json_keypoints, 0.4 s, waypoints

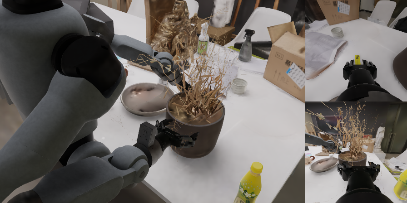R 311 -222 212, 96 14 -22, 15 -99 0, 102. L 660 -27 20, 45 -45 -77, -71 -71 0, 46. Camera -234 -636 806, 55 59 -59, 73 -68 0
{"right": {"points": [194.8, -239.3, 238.8, 301.6, -162.0, 211.8, 319.5, -282.4, 212.2]}, "left": {"points": [605.9, 27.1, 113.0, 636.5, -50.2, 20.4, 683.3, -3.4, 20.4]}}

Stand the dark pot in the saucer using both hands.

{"right": {"points": [196.4, -240.1, 240.7, 303.3, -163.9, 213.8, 321.1, -281.6, 214.6]}, "left": {"points": [580.8, 23.8, 186.4, 613.5, -50.5, 92.0, 656.7, 0.1, 90.6]}}
